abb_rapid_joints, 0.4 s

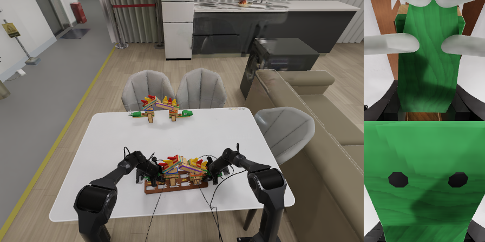R joints 10 114 -65 41 50 68, 336 -122 32, -3 50 -86, -100 -7 -1, 31. L joints -13 105 -65 -39 52 -84, 322 104 78, 2 -50 -87, 100 7 -1, 31. Camera -68 23 907, 69 -3 -72, -5 -100 0
T_ROB_R: MoveAbsJ [10.0,113.7,-65.2,41.0,49.9,67.8], vmax, fine, tool0;
T_ROB_R: g_MoveTo 31.3;
T_ROB_L: MoveAbsJ [-12.8,105.3,-64.5,-38.5,51.5,-84.1], vmax, fine, tool0;
T_ROB_L: g_MoveTo 31.2;

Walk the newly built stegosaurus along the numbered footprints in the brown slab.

T_ROB_R: g_MoveTo 0.0;
T_ROB_L: MoveAbsJ [-13.1,105.6,-64.7,-38.2,50.8,-84.2], vmax, fine, tool0;
T_ROB_L: g_MoveTo 0.0;
